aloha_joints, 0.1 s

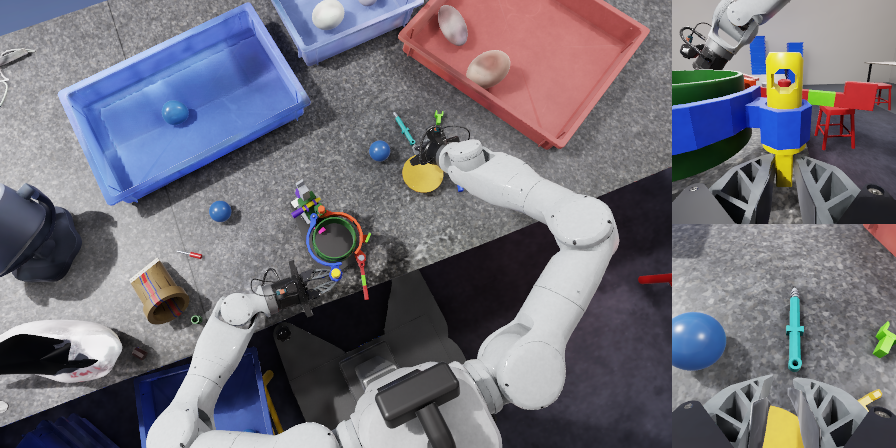R joints 13 -34 -48 -81 116 14 -10, 572 -369 76, 63 4 -78, 6 -100 0, 18. L joints 40 -32 -3 -92 -56 -26 -49, 324 21 119, -7 -99 -14, -100 7 -2, 11. Camera 191 77 1257, 22 -10 -97, -41 -91 0
[0.703, -0.555, -0.060, -1.612, -0.976, -0.448, -0.862, 0.14, 0.227, -0.587, -0.845, -1.418, 2.020, 0.240, -0.180, 0.22]

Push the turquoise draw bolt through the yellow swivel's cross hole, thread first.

[0.703, -0.555, -0.060, -1.612, -0.976, -0.448, -0.862, 0.00, 0.180, -0.617, -0.842, -1.362, 2.031, 0.215, -0.156, 0.22]
